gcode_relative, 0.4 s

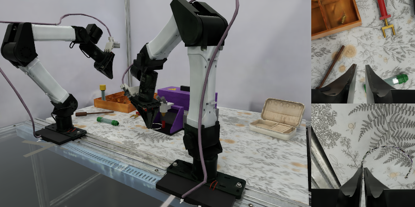R 120 -37 72, 6 25 -97, 97 -24 -1, 3. L 265 288 219, 73 -20 -65, -26 -97 0, 13. Camera -482 -471 350, 81 53 -26, 55 -84 -1

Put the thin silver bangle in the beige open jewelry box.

T1 G91 G1 X9.6 Y-51.1 Z2.7 A0.2 B-0.2 C0.1 S0.0
T2 G91 G1 X0.0 Y0.0 Z0.0 A0.0 B0.0 C0.0 S14.2
